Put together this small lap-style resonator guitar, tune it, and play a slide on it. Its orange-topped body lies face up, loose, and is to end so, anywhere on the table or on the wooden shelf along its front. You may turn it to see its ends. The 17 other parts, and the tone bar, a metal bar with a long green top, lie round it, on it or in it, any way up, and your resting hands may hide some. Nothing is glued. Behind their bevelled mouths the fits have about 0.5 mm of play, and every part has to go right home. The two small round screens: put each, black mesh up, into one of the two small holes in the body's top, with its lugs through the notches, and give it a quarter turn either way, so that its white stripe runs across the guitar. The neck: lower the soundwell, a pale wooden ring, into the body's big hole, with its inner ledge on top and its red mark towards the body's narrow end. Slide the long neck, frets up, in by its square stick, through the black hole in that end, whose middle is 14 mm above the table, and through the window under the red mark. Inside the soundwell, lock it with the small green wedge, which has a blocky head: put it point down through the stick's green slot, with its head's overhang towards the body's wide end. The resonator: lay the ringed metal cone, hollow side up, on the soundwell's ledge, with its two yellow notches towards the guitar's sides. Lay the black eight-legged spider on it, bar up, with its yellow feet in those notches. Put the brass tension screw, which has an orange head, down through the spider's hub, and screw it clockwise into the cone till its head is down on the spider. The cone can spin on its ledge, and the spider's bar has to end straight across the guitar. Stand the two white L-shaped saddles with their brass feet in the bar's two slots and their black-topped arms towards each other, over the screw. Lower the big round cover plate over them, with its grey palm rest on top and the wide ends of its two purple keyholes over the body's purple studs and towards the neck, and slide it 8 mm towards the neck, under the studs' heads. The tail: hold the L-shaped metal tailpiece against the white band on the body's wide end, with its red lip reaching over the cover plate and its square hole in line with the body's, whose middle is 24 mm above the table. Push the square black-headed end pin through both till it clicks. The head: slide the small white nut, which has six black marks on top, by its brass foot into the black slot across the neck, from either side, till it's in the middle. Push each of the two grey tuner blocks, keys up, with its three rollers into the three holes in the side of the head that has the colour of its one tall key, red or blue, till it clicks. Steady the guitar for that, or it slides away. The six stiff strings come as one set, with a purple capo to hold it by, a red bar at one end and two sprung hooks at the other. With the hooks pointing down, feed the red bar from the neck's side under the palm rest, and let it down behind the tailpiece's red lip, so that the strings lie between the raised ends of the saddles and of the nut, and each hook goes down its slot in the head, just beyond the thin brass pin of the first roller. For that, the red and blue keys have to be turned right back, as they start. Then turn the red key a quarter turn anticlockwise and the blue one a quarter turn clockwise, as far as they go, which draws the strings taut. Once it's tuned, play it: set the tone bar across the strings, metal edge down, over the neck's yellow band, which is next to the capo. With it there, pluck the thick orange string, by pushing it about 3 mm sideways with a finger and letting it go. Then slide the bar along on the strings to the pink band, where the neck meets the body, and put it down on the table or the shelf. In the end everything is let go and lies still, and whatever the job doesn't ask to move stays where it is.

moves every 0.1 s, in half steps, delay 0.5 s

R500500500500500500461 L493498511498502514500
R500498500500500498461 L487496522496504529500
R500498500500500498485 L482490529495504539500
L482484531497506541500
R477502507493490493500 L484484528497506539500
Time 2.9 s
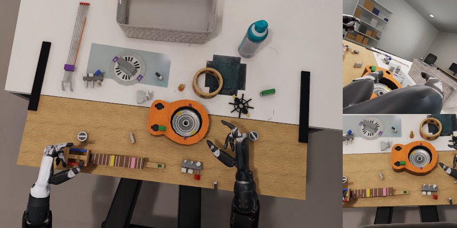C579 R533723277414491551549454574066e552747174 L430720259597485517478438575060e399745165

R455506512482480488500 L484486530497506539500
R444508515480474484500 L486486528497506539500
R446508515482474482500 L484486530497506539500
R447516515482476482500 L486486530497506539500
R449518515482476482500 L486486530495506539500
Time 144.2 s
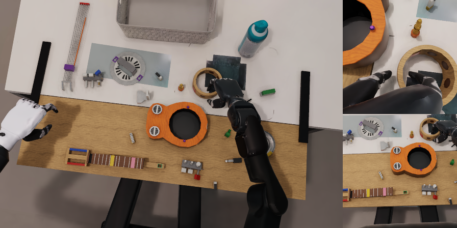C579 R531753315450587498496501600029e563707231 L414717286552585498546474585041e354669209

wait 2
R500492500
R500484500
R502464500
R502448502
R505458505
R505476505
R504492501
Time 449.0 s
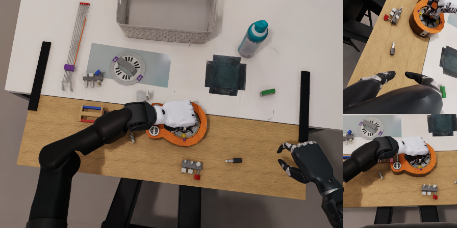C579 R576718260449585512482475595017e611676170 L512743283514588454598492516008e426703256

L498504502
L500506502
L500506502
L500508500
L500510502e499490504
L500508502e499490504
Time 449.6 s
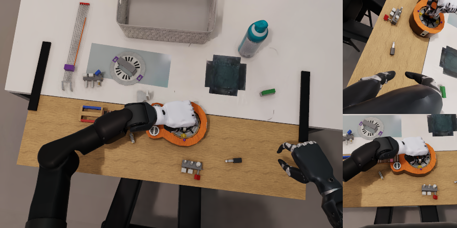C579 R576718260449585512482475595017e611676170 L512743283513588455598493516008e426702257

L498508502
L498508502
L498508502
L498508502
L498508502
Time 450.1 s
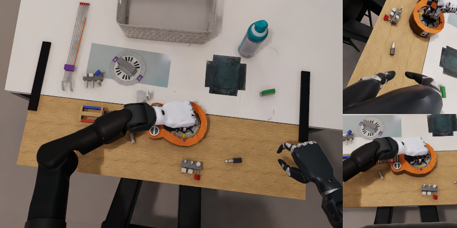C579 R576718260449585512482475595017e611676170 L512743283515588455598492517008e426701257

L498508502
L498508502
L496506501
L494504499
L494504499
L496504501
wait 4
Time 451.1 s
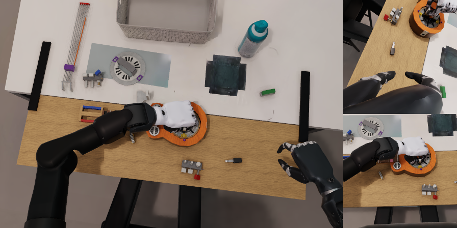C579 R576718260449585512482475595017e611676170 L512743283515588455598492517008e426701257

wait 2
L500502502
L500500502
L500504502
L500506502
L500506500
L500506500
L498506500
L500506500
L500506500
L500506500
L498506502
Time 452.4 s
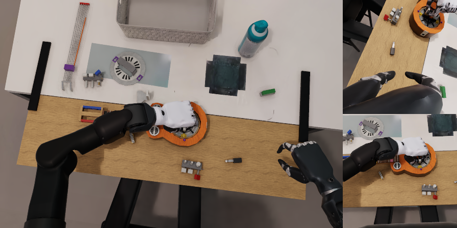C579 R576718260449585512482475595017e611676170 L512743283515588455598492517008e425701257

L498506502
L500498500
L502492498498500498496
L502494500
L502494502
L502494502
L502494502e501488504
L502494502e501488504
L502496500
L502496500
L502496500
hold
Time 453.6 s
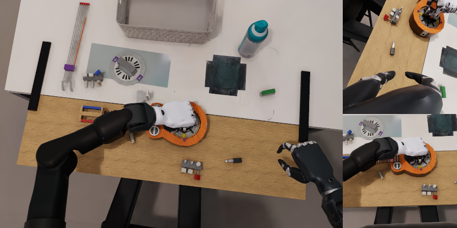C579 R576718260449585512482475595017e611676170 L512743283515588454598492517008e425701257

L500496500500500502496
L500496502
L501498504
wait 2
Le503490504
Le503490504
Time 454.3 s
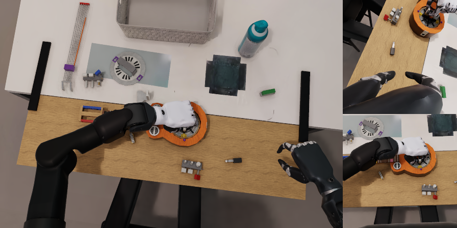C579 R576718260449585512482475595017e611676170 L512743283514588454598493517008e426699258

hold
hold
hold
L496500503
L496500503
L496500503
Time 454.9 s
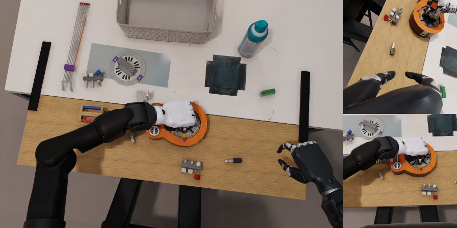C579 R576718260449585512482475595017e611676170 L512743283514588454598493516008e426698258

hold
L496502503
L496504503
L496504503e501488504
L496504503e501488504
L496502503
hold
L498502502
hold
L498500498498504500496
L499500496498510500496
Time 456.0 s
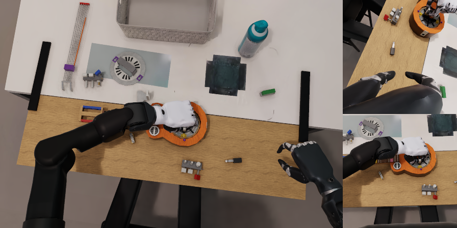C579 R576718260449585512482475595018e611676170 L512743283514588454598493516008e426697259

L498504498498516502496
L500504498500518502496
L500504498500504502496
L502504498500490502496
L501502496500494500496e494490503
L499502496500504500496e503484506
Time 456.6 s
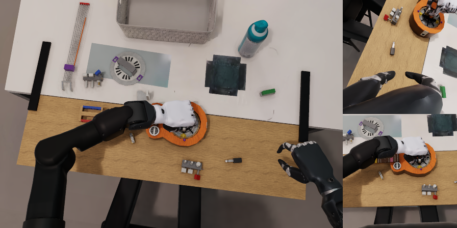C579 R576718260449585512482475595018e611676170 L512743283513587453599493513007e426696259

L497504496500508502496
hold
hold
hold
hold
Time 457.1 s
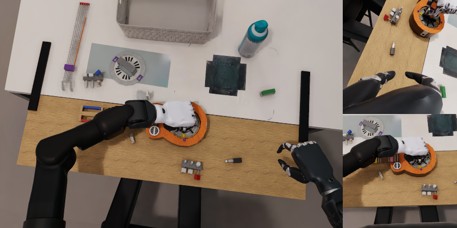C579 R576718260449585512482475595018e611676170 L512743283512587452599493512007e427695259

L500498500500496502496
L500494502498492502496
L498492502
L501490504
L499494504
L499500504
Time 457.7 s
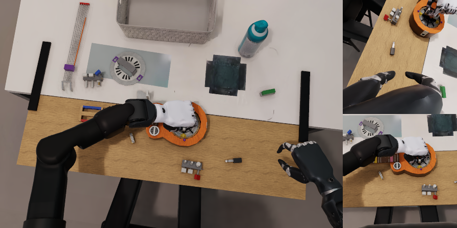C579 R576718260449585512482475595018e611676170 L512743283510587453599494510007e428693260

hold
Le502490502
Le500490502
L499498504
L499498504
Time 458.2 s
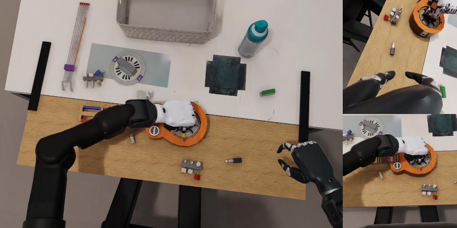C579 R576718260449585512482475595018e611676170 L512743283510587452599495512007e428693260

L499498504
L500496502
hold
hold
hold
